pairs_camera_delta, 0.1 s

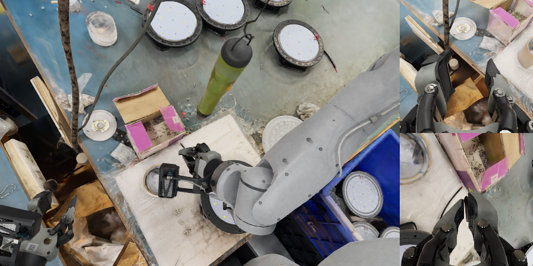R -34 52 644, -58 -27 77, 9 -96 -27, 5. L -286 137 527, 10 -73 67, 96 24 12, 39. Camera 748, 19 -28 -94

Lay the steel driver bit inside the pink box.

R: position x=-14 y=-1 z=-3 rotation rx=-0.6 ry=-0.1 rz=+0.5 grip=-5 | L: position x=+0 y=+0 z=+0 grip=-1
